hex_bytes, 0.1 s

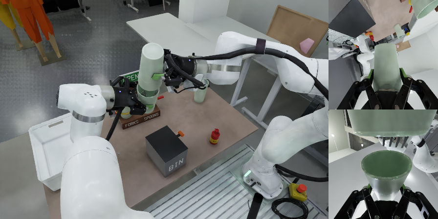R -47 377 566, -85 -31 -42, 32 32 -89, 77. L -60 579 628, 80 42 43, -33 -30 90, 79. Camera 982, 1 72 70, 100 -1 0

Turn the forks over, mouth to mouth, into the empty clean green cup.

8227FC7F480180280E8E77EF81080D800800800894
